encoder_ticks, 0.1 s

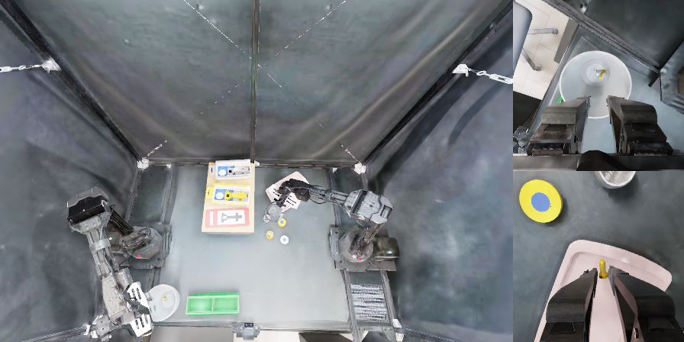R joints -33 12 21 5 51 -94, 205 -139 43, -2 11 -99, 54 84 8, 9. L joints -62 -17 30 1 78 87, -226 350 173, 2 1 -100, 87 50 2, 19. Camera -164 1 1135, 44 -2 -90, 1 -100 3
1674,2187,2291,2106,2627,976,9,1344,1859,2388,2055,2935,3033,19

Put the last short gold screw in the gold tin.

1733,2143,2332,2138,2594,1125,0,1344,1859,2388,2055,2935,3033,20
